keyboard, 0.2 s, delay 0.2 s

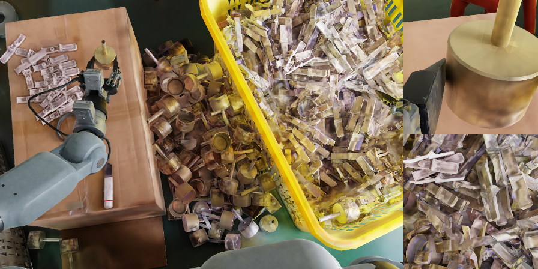R 445 913 397, -44 57 69, 83 -2 55, 101. L -258 1032 509, 3 29 96, 100 0 -3, 57. Camera 1105, 0 96 28, 100 0 0

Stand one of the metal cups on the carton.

L> f18 w1 x41
